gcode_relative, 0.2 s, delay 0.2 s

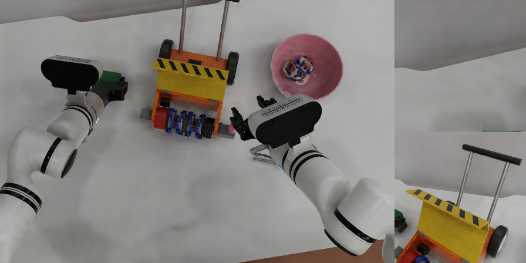R 386 -123 172, 69 21 -70, 29 -96 0, 44. L 529 136 45, 61 -21 -76, -31 -95 1, 42. Camera 152 9 975, 25 -4 -97, -15 -99 0

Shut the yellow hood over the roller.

T1 G91 G1 X13.4 Y-3.8 Z8.6 A0.4 B0.1 C-4.3 S45.2
T2 G91 G1 X0.0 Y-0.2 Z0.0 A0.0 B0.1 C0.1 S0.1
